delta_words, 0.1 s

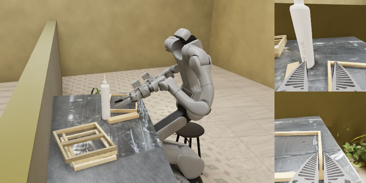R -51 760 2021, -86 50 3, 4 0 100, 13. L -138 705 1681, -90 42 -10, -10 2 100, 86. Camera 780, 0 34 94, 100 0 0

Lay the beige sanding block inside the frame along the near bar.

R right 0 close 13 L right 17 down 12 near 13 tipaway 2 ccw 6 tipright 1 open 2
